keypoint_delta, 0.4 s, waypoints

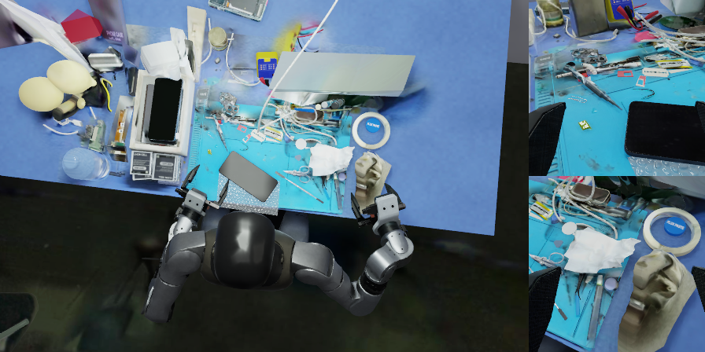R 259 1224 7, -25 57 78, 96 6 27, 82. L -136 1313 51, 44 24 87, 89 -1 -45, 82. Camera 1409, 0 100 4, 100 0 0

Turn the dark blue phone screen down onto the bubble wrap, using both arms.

L499504537555497385623494462
